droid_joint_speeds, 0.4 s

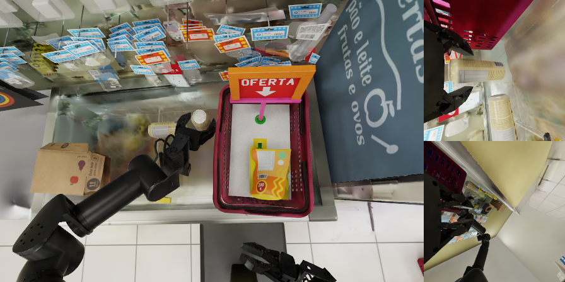R joints 15 -47 66 -92 111 34 -46, 110 -10 116, 38 92 11, -57 14 81, 34. L joints -51 45 -79 -92 -105 -12 -31, 583 129 109, 78 -25 -58, 31 95 0, 91. Camera 296 -6 882, 24 12 -96, -1 -99 -13

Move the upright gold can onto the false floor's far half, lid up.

[0.00, 0.00, 0.00, 0.00, 0.00, 0.00, 0.00, 0.66, 0.00, 0.00, 0.00, -0.01, 0.00, 0.00, 0.00, 0.11]
